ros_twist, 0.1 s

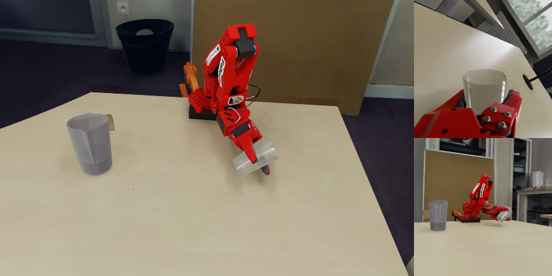R 216 101 52, 86 44 -25, 45 -46 76, 47. Camera 686 35 483, -78 -5 -63, -9 100 3

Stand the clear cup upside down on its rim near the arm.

twist: {linear: {x: 0.002, y: -0.003, z: -0.005}, angular: {x: -1.74, y: -0.77, z: 0.40}}
gripper: {position: 0.022}
